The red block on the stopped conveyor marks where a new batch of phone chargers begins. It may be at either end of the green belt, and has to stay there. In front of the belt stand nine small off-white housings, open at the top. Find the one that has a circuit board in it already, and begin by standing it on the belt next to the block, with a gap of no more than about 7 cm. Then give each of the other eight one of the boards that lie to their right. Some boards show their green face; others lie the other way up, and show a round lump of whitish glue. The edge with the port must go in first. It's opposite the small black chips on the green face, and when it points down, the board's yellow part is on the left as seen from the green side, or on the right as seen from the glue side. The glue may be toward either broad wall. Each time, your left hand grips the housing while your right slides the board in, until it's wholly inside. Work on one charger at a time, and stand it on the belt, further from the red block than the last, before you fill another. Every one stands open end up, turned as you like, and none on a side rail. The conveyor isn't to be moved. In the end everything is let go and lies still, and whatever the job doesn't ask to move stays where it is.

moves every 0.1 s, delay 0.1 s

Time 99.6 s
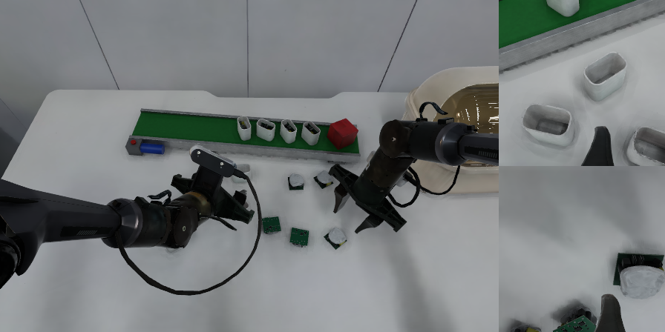C555 R551654324480597486563502422051 L490643337534563570588504453061

R500505498495504500500 L505509490507500495500
R500506499497502500500 L506514497505501496500
R501507499 L506517499504501497500
R501506500 L506515499503502498500
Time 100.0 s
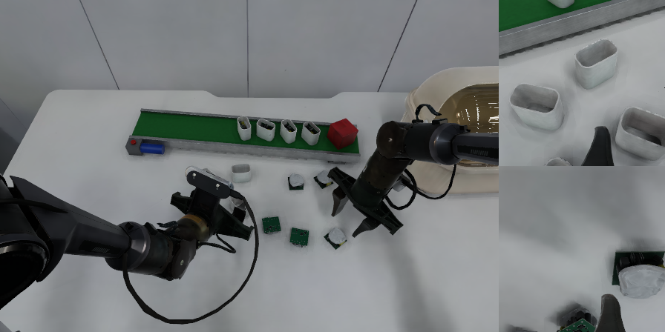C555 R550657323479596482560498420051 L490647333535558573589502455061

R501506500 L506511499503502498500
R501505499 L505507499503502498500
R502503499 L504505499503502498500
R502502498 L504505500502502499500
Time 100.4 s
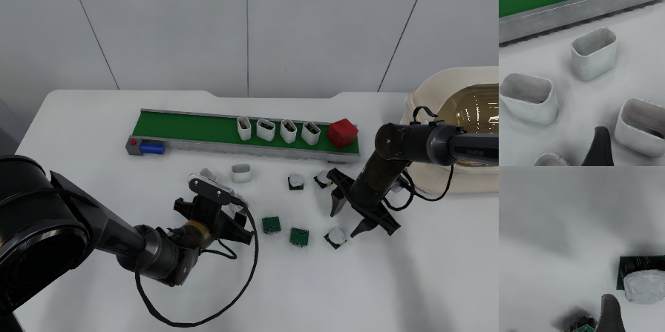C555 R550658324479596483560499420051 L490652333536557574589501455061

R502502498 L504506500502502499500
R503502498 L504507501
R503501498 L505506502503502499500
R503501498 L504503502503502499500
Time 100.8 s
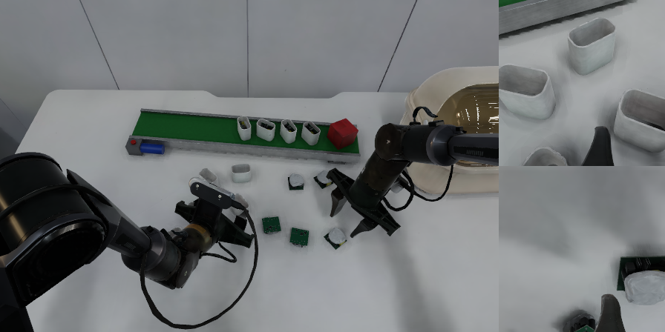C555 R550658324479596483559499420051 L491655333537557573589502454061

R502501498 L504499503503501499500
R502501498 L504497503503501498500
R502501499 L504497503503501498500
R503501499 L504497503502501498500
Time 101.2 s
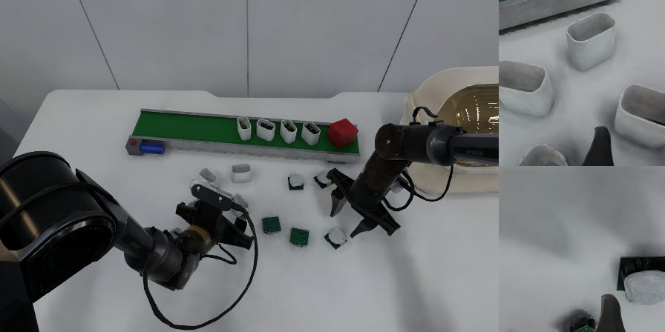C555 R550658324479596483559499420051 L491656332537557573589502454061

R503501498 L504497502502501499500
R503501499 L505497502502501499500
R502501498 L505497502502501499500
R502501498 L504497502502501499500
R502501498 L503497501
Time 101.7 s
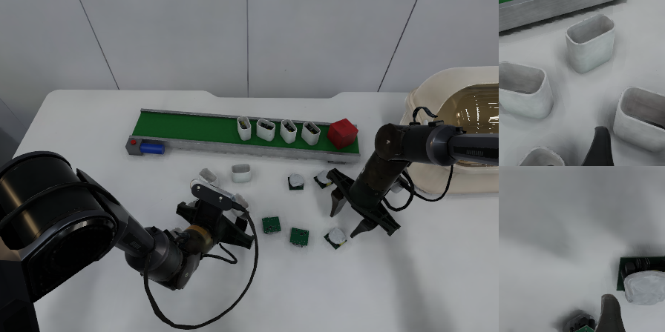C555 R550658324479596483559499420051 L491656333537557573589502454061

R503501499 L503498501
R503501499 L503498501
R502501498 L503497501
R502501498 L503497501
R502501499 L503498501
R502501499 L503498501
R502501498 L503497501
R502500498 L503497501
R502507498 L506505505503501499500
R502515497498501500500 L509512509503501498500
R501522497 L512519514503501498500
R500526497498501501500 L514521517504500497500
R500522498 L513517516504501497500
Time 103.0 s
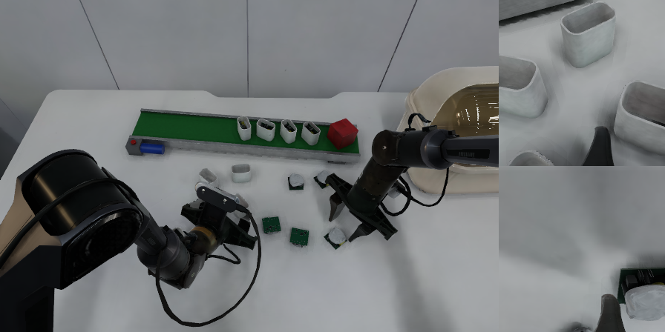C555 R550663323479596481559498419051 L493661335537557574589502454061

R499517498 L510513512503501497500
R500510499 L507505508503501498500
R501505499 L506501505503501498500
R501502499 L505498504503501498500
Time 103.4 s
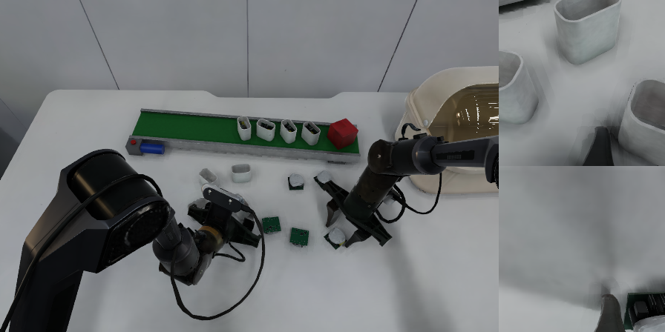C555 R549668323478596481559498419051 L494667338537556574589502455061

R501501499 L504497503503501498500
R501501498500500500493 L504498503503501498493
R501501498500500500493 L504497503503501498493
R502501499 L504498502502501498500
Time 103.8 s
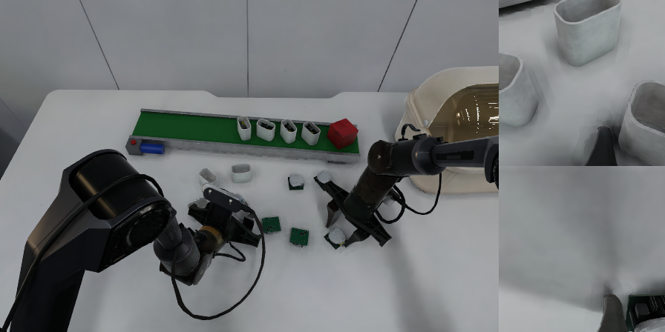C555 R549668322478596481559498419047 L495667338537556574589502455057

L504498502
L504498502
L504498502
R501500499499500500460 L504498502502501498460
R501500499499500500460 L504498502502501498460
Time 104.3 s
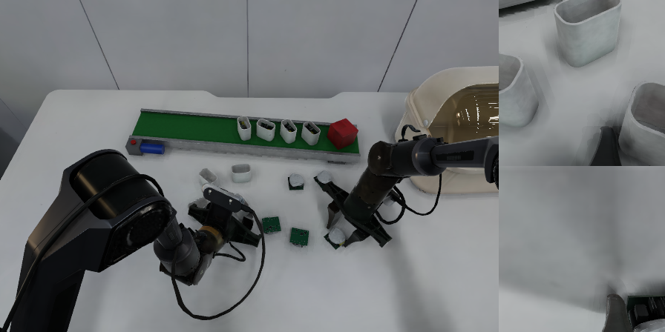C555 R549669322478596481559498419042 L495667338537556575589502455051

R501500500500500500463 L504498502502501499460
R500500500500500500463 L504498502502501499460
R500500500500500500463 L503498502502501499460
R500491500 L503490502
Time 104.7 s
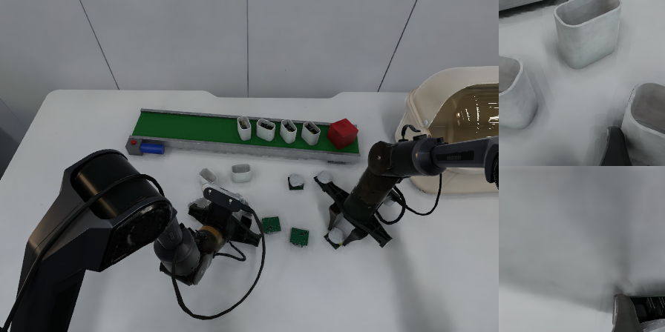C555 R549669322478596481559498419038 L495666338537555575589501455047

R500481500 L503482502
R501468501502498499490 L502465502501501500490
R502458503505497498490 L501452501
R502464508511493497490 L501457504498503507490
R501474510515489495490 L501469508495505513490
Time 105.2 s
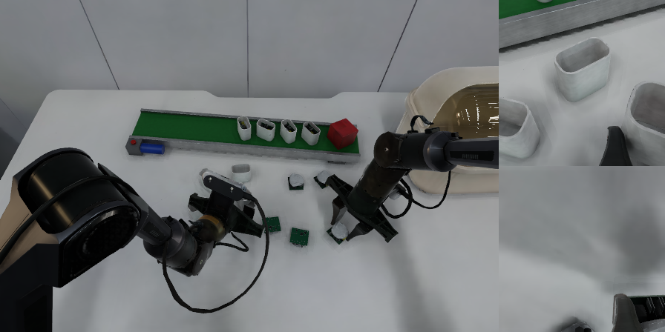C555 R549660323478596484560500420038 L496655340538554575589501454047

R500483511518486495490 L506484511492509516490
R500488510519486495490 L510493512491512516490
R498488512520485496490 L512499510490514514490
R497488512520485496490 L513501509489516512490
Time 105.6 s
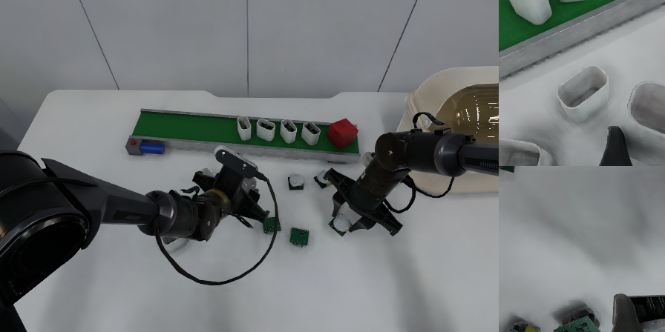C555 R549655325483599498571511430038 L499650343535567565583510445047

R495486513521484497490 L514502508489518509490
R494486514521484497490 L514504507489519507490
R493485516521484498490 L514505506490520505490
R492484517521483498490 L514505506491522503490
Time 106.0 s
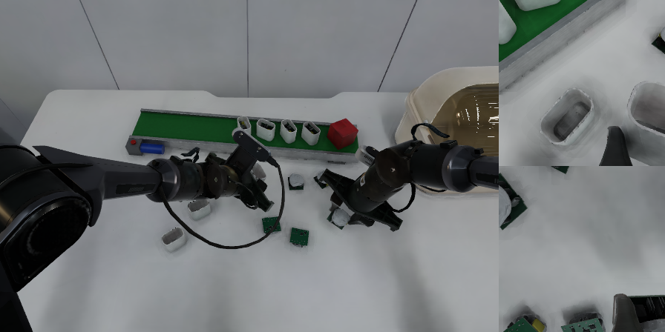C555 R548652328485597516581522446038 L503650347539578549571508430047

R492482518521483498490 L515503507492523500490
R491482518522483499490 L516501506493523497490
R490481518522483499490 L516500505494523495490
R489480518522483500490 L516499505496523494490
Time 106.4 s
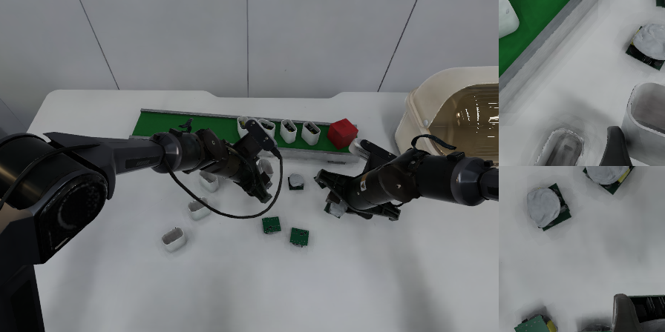C555 R546649333481592533589530466038 L508651350550581530552500414047

R487479518522483500490 L516498505497522492490
R486478518521483501490 L515497505498522491490
R485477517521483501490 L514496504499522490490
R485477516521483502490 L513495504500521489490
